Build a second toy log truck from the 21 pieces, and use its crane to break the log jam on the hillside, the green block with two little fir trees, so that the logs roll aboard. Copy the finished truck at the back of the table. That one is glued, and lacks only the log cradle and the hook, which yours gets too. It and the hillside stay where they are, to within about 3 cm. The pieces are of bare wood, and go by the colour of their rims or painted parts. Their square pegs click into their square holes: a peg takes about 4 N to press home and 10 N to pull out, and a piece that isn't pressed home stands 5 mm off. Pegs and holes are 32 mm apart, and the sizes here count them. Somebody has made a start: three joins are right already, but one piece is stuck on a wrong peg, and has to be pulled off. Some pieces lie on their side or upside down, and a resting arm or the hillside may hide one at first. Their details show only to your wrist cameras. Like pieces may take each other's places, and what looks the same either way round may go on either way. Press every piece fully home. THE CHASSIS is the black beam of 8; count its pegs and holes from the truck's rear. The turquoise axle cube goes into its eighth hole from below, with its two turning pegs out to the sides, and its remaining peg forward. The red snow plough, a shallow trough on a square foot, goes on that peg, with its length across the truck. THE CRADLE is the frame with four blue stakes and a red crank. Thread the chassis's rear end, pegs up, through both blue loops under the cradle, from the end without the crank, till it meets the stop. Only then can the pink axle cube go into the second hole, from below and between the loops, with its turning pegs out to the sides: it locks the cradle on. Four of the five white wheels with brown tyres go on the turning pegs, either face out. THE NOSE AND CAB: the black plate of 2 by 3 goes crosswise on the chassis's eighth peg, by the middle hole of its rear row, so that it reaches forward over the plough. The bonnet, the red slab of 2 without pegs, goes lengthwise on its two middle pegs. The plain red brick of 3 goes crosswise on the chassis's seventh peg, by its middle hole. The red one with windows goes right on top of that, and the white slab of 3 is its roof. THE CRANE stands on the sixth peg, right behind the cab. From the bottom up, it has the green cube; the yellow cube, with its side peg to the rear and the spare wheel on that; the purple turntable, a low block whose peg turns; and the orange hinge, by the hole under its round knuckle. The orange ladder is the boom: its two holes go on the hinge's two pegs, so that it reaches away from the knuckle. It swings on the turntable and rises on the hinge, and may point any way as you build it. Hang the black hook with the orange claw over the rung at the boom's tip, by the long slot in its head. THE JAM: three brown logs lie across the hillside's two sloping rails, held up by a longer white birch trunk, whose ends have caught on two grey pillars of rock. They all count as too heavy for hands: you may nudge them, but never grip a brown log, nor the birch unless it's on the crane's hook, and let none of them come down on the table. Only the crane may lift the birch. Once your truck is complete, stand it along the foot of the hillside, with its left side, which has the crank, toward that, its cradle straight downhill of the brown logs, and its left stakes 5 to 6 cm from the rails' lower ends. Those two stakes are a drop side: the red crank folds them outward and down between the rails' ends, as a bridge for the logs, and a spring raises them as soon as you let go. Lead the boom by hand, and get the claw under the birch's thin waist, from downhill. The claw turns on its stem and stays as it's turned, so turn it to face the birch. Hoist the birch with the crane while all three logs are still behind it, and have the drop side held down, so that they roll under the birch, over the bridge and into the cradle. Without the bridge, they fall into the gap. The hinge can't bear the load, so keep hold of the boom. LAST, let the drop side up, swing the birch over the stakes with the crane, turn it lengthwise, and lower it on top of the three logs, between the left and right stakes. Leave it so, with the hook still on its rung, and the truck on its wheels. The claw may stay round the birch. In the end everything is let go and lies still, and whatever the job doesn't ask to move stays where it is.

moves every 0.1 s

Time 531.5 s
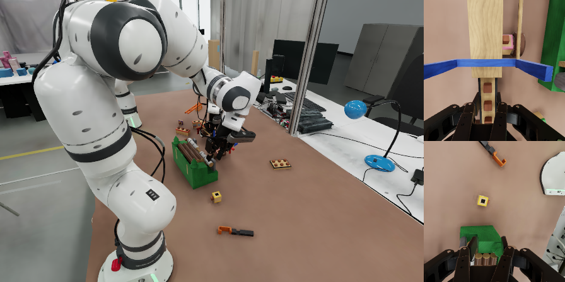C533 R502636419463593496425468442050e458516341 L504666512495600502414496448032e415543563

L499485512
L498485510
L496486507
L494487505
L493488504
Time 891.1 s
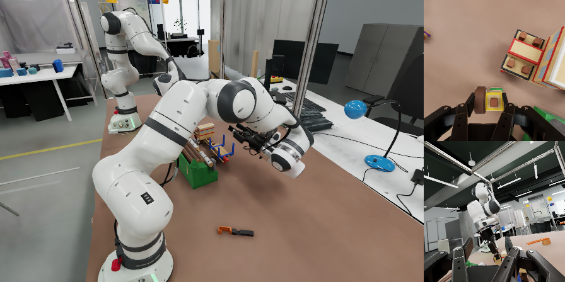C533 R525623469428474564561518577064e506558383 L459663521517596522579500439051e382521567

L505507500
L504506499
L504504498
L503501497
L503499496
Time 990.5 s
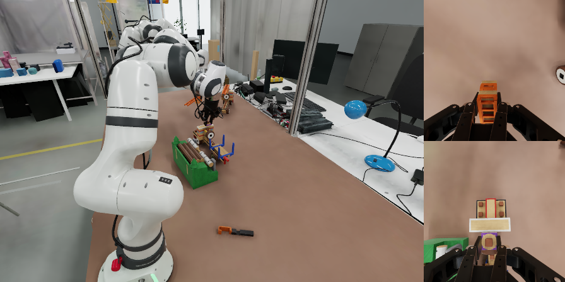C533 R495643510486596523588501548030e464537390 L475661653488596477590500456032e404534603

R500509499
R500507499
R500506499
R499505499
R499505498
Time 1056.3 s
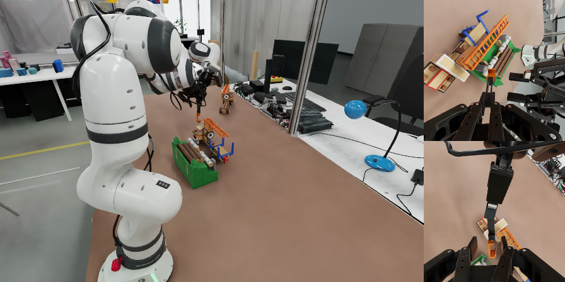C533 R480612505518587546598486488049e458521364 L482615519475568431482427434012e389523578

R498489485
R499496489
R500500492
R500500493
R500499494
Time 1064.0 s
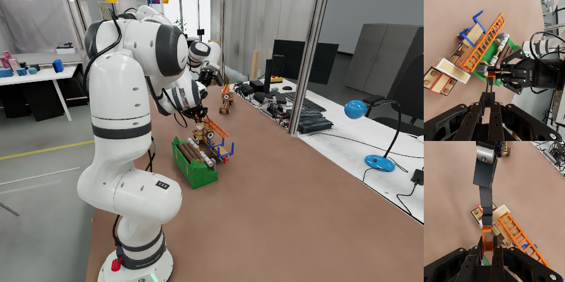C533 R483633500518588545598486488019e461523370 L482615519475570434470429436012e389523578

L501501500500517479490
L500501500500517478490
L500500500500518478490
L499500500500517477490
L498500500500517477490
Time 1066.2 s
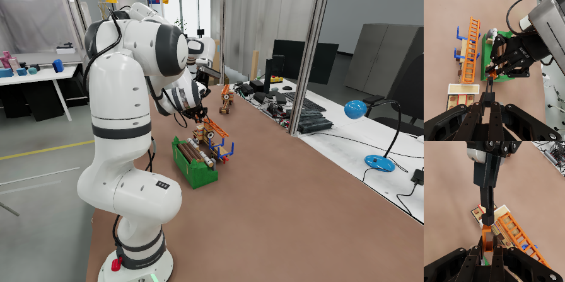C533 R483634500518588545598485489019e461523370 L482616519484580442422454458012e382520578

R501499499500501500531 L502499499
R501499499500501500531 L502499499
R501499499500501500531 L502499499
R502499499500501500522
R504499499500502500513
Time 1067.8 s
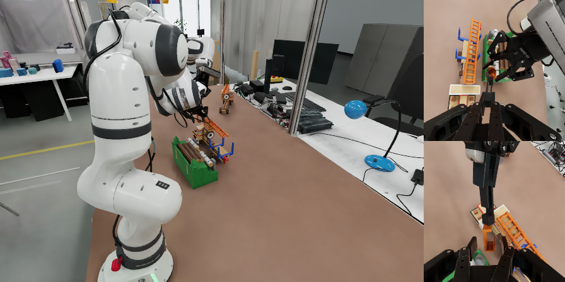C533 R483633500518588545598486488050e461523369 L483616519486580442421455457012e381520578

R498493496
R496487493
R495483490
R492477486
R489473483
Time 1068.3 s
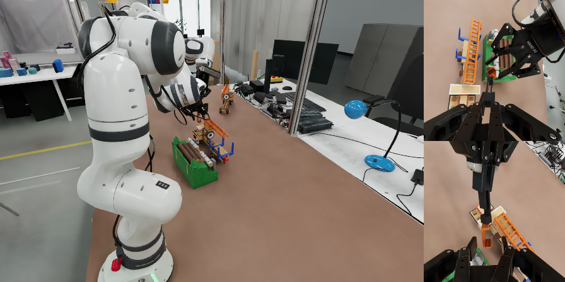C533 R483628499520587545598485487050e459521365 L483616519486580442422455457012e381520578

R488473481
R488474481
R490483485499497501500
R492492490499497501500
R494499494499497501500
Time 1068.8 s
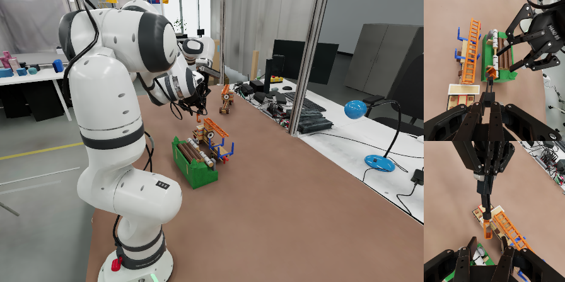C533 R481619494520587545598484486050e457518358 L482616519485580442422454457012e381520578

R494503497499498502500
R495504499499498502500
R495503500
R495502501
R495502501
R495502501
R495502501
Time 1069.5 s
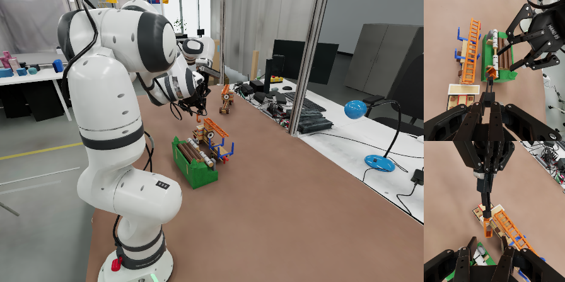C533 R481620493520587545598485486050e456518357 L482616519485580442422454457012e381520578

R495502501
R496502501
R498502500
hold
hold
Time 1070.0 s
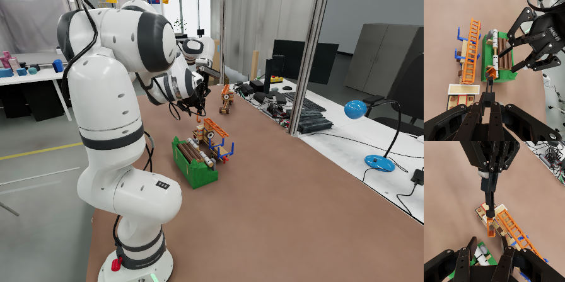C533 R480620493518588545598486488050e456518357 L482616519485580442422454457012e381520578

hold
hold
hold
hold
hold
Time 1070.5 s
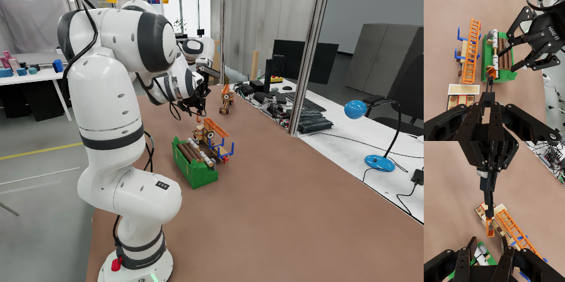C533 R480620493518588545598486488050e456518357 L482616519485580442422454457012e381520578

hold
hold
R502498495498503501460
R504496488496507502460
R508492478493513505460
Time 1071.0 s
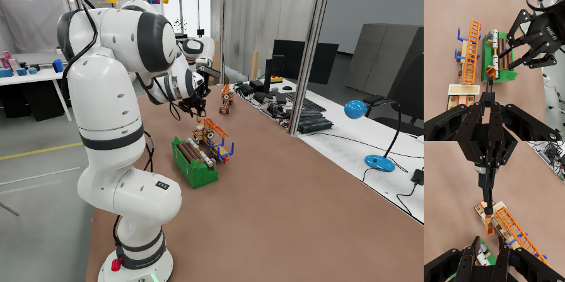C533 R481621491518589542598487486033e456518356 L482615519485580442422454457012e381520578

R512486470492519507470
R514483469491522508479
R515483470490524508489
R516487474490525508500
R516490477489525509500
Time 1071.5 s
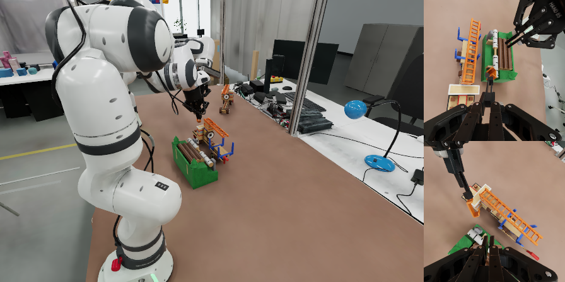C533 R486618479517595524593493463007e455517352 L482615519485580442422454457012e381520578

R517493480489526509500
R518494482489526509500
R519495484490526508500
R520497487489526508500
R520499488489526509500
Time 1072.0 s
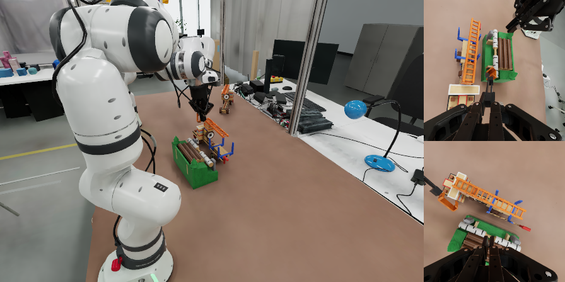C533 R491616469510599506579496438007e456517352 L482615519485580442422454457012e382520578

R520501490489526509500
R521502492489526509500
R521502492488526508500
R521502493488527508500
R521503494488527508500
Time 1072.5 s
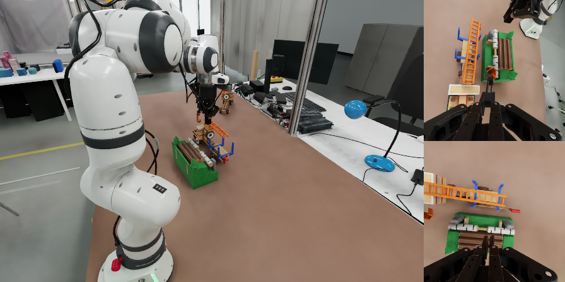C533 R496617463499600492561494421007e460519357 L482615519485580442422454457012e382520578

R522503495487527508500
R523504495487526508500
R523504495487526508500
R523505496487526508500
R523506496487527507500
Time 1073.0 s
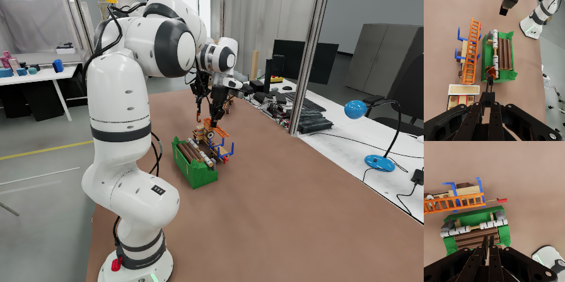C533 R503618457481596479534487407007e467522365 L482615519485580442422454457012e382520578

R524506496486527507500
R524507496486527507500
R524507497486526507500
R525508498486526507500
R525508498485526507500
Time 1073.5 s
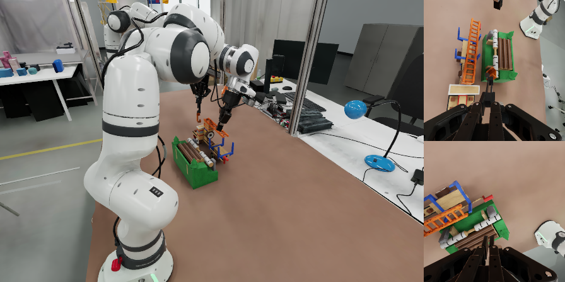C533 R509620452462589474508475403007e475528372 L482615519485580442422454457012e382520578

R526509498485526507500
R526510498485526507500
R527510499485526507500
R527511499484526507500
R527511499484526507500
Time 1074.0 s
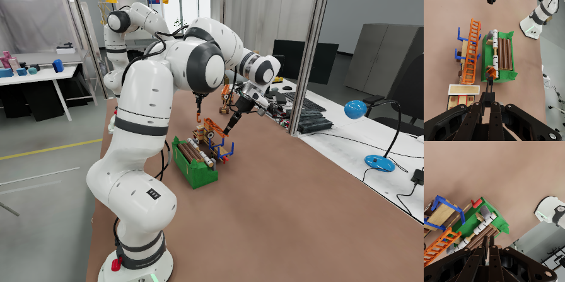C533 R516623449444579476484461409007e484535378 L482615519485580442422454457012e382520578

R528512499483526507500
R528513499483525507500
R529514500483525507500
R529515500483525507500
R529516500483525507500
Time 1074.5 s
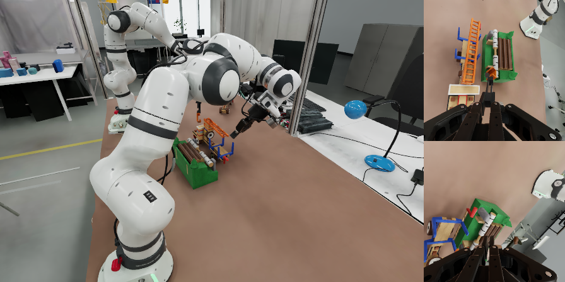C533 R524627448428568484465445424007e494544381 L482615519485580442422454457012e382520578

R530517500483524507500
R530517500482524507500
R531518501482524508500
R532520502482524508500
R532521503483522507500
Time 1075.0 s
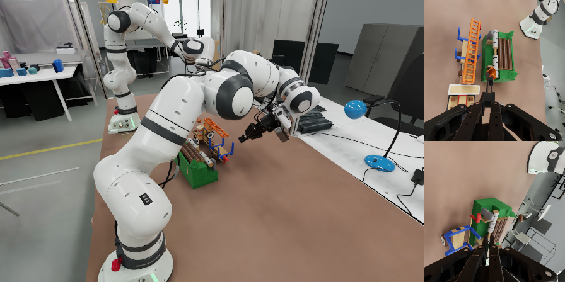C533 R532631447419558496454432443007e504553381 L482615519485580442422454457012e382520578

R530521503484519506500
R525519504485515505500
R518515504487511503500
R515514504489508502500
R513512504490506502500
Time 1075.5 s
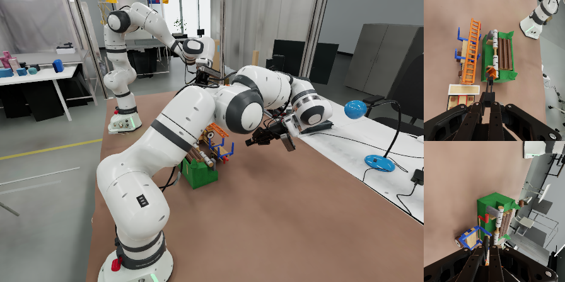C533 R541636448414551507451423460007e511562380 L482615519485580442422454457012e382520578

R512512503490506501500
R512512502490506501500
R510512501491505501500
R509511501491505501500
R509512501491505501500
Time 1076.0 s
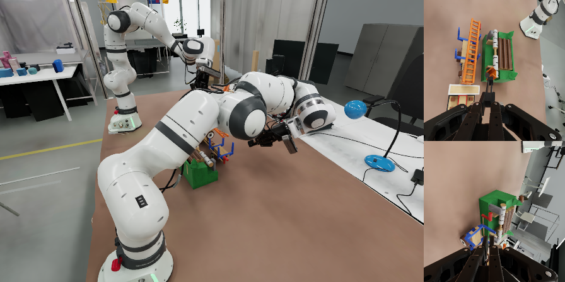C533 R544638450414549511450420466007e514567380 L482615519485580442422454457012e382520578

R508511501491504501500
R506509500492502501500
R504508499493501500500
R503508499493501500500
R502507499493501500500
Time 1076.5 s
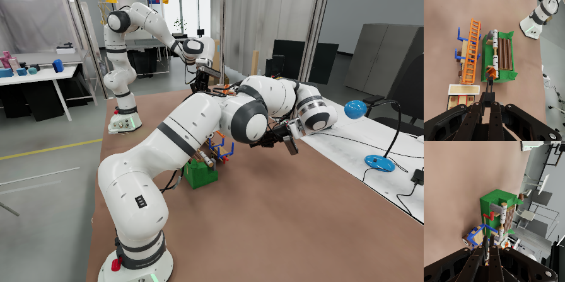C533 R545638450413549511451419468007e515569380 L482615519485580442422454457012e382520578

R502506499493501500500
R502506499493501500500
R501507499494501500500
R501507499494501500500
R501507499494501500500
R501507498493501500500
R501507498493501500500
R501507498493501500500
R501508498494501500500
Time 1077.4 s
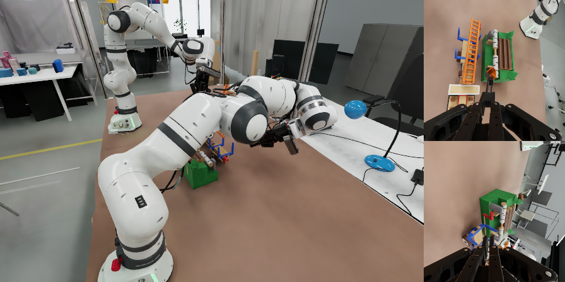C533 R545638450413548511451419468007e515569380 L482615519485580442422454457012e382520578

R502508498494501500500 L501501495501504498490
R502507498494501499500 L501502490502507496490
R502506498495501499500 L503505480505514492490
R502505498495500499500 L504507473508519489490
R501505499495500499500 L507509467509522487490
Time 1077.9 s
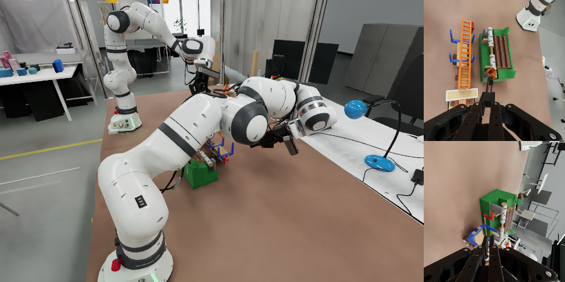C533 R545639450413548511451419469007e515570380 L481616513482583447415460466012e383520576

R501505499495500499500 L510511464509523486490
R501505498495500499500 L512512464509523485490
R501505498496500499500 L514513465509524485490
R501505498496500499500 L515512465509524484490
R501505498496500499500 L516510465509524484490
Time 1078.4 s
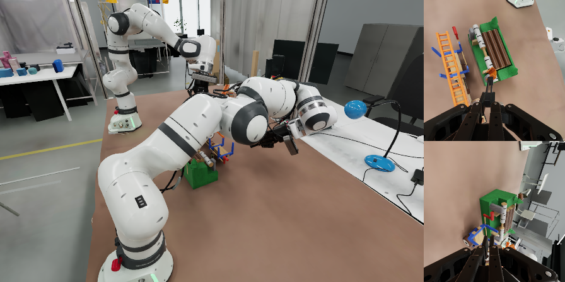C533 R545639450413548511451419470007e515570380 L482618501482591462403477489012e387522571

R501505498496500499500 L517509464508524484490
R501505498496500499500 L517508464508524484490
R501505498496500499500 L519508463508524485490
R500504499496500499500 L520507463508524485490
R499503500 L521506462508525485490
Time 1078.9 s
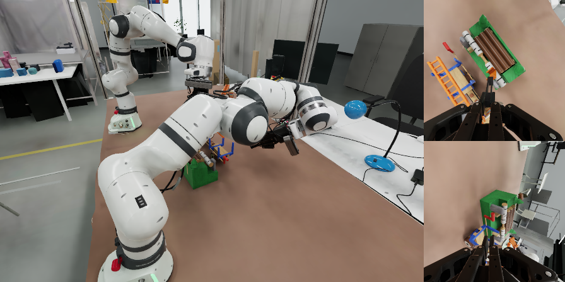C533 R546640450413549511450418472007e515571380 L484620489489597477402492516012e392526565

R499502500 L522505462508525484490
R499502500 L524504462508525484490
R499502499 L524503461508525485490
R499502499 L525502461508525485490
L526502461508525485490
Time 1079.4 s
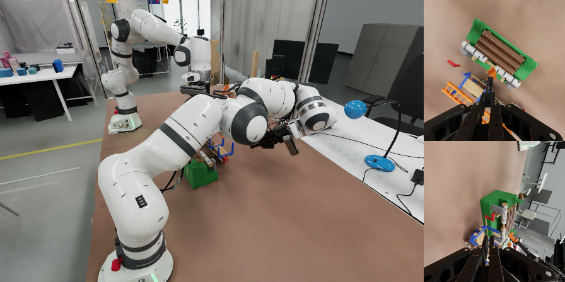C533 R545640450413549510450418473007e515571380 L490621477500599489410505543012e397531558

L527501462508526486490
L527501462508526486490
L528501462508526486490
L528501463508526486490
L529501463508526486490
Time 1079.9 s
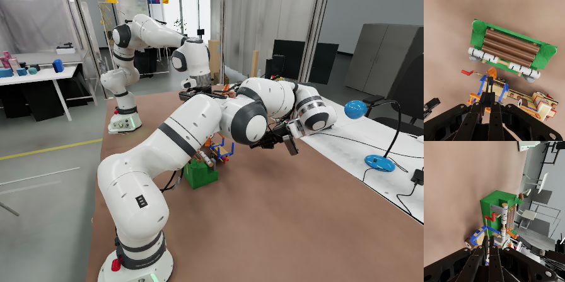C533 R545640450414549510450418473007e515571381 L497621466514599498428512568012e401537550

L530501463508526486490
L536503464508525487490
L542505464507523487490
L545507474505517490490
L544509484503511493490
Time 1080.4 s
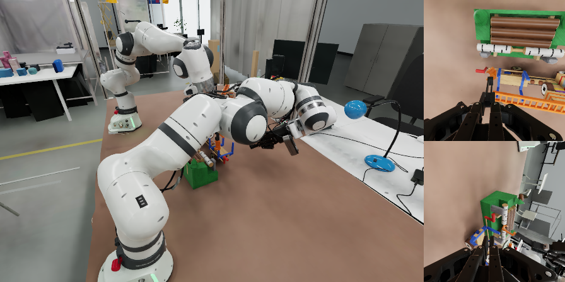C533 R545640450414550509450418473007e515571381 L508622458526597501447513584012e406545543

L535507490502507496490
L529505497501506497490
L523503501501505497490
L518502503502504498490
L513501500502504498490
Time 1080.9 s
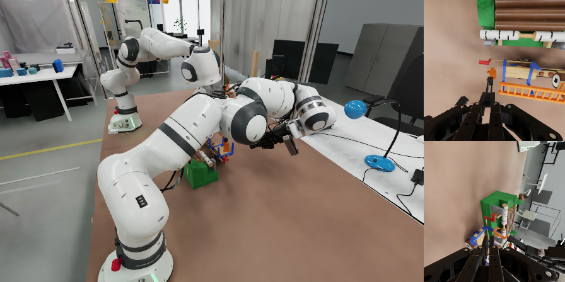C533 R545640450414550509450418473007e515571381 L518625460528596501449514585012e411551542

L508502500502504498490
L505503501502504498490
L504503503502504498490
L504502503502504498490
L502503504501504498490
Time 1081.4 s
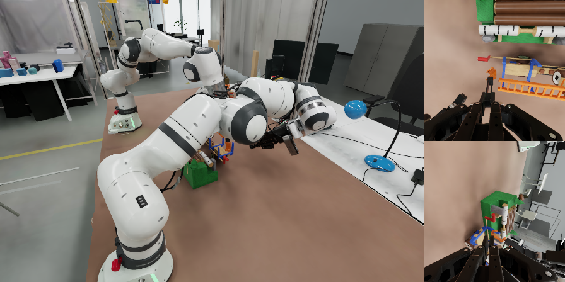C533 R545640450414550509450418473007e515571381 L519625462528596501449514585012e412552542

L500504505501504498490
L499504503501505498490
L498502501501505498490
L498499499501505497490
L497498497501505497490
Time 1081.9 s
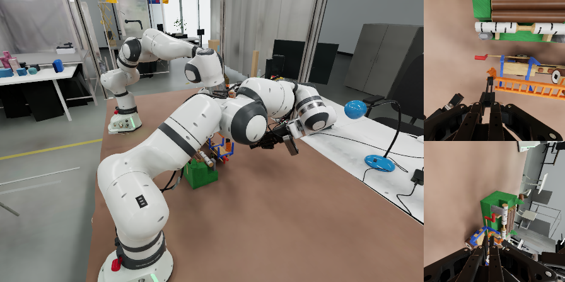C533 R545640450414550509450418473007e515571381 L520627463527596501449513585012e412552543

L497497497501505497490
L497497497501505497490
L497497497501505497490
L497497497501504497490
L497497497501504497490
L497497497501504497490
L497497497501504497490
L497497497501504497490
L497497498501504498490
L497497500501503498490
L499498501
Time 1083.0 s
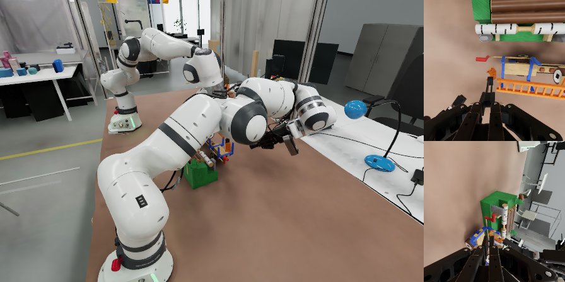C533 R545640450414550509450418473007e515571381 L519627462529596501451514586012e411551543

L501499502
L501499502
L501500502
hold
hold
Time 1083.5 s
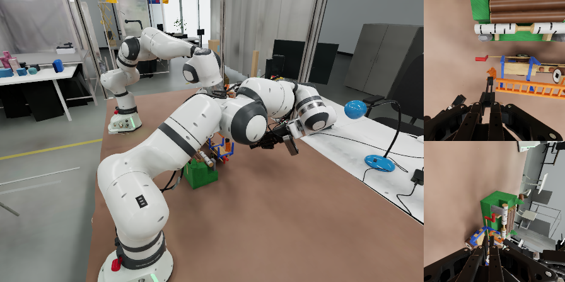C533 R545640450414550509450418473007e515571381 L519627462529596501452514586012e411550543

hold
hold
hold
hold
hold
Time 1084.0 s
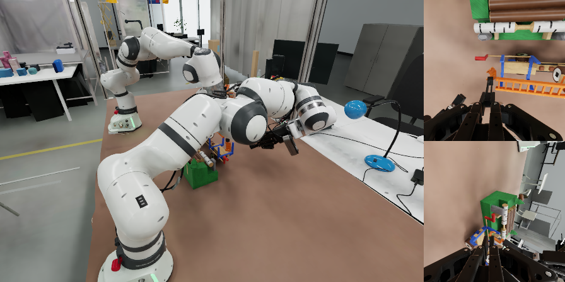C533 R545640450414550509450418473007e515571381 L519626463529596501452514587012e410550543

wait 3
L499500501
L497500503500502500490
L496500504
L495500506
L496500505
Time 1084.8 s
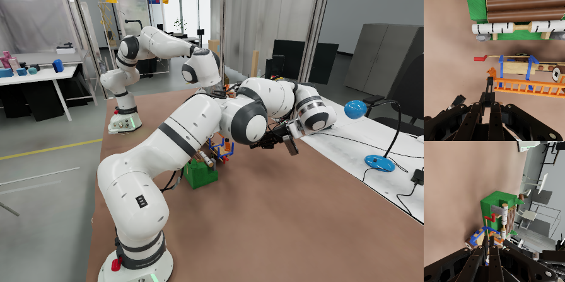C533 R545640450414550509450418473007e515571381 L518627463530595501454514588012e410549544

L498500504
L499500503
L500500502
hold
hold
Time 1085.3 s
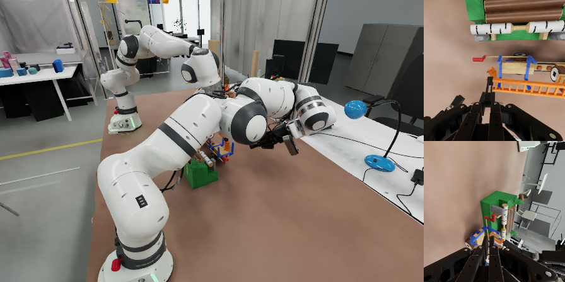C533 R545640450414550509450418473007e515571381 L518626464530595501454514588012e409548544

hold
L499501503
L498501505
L496501506
L495501507
L495500506
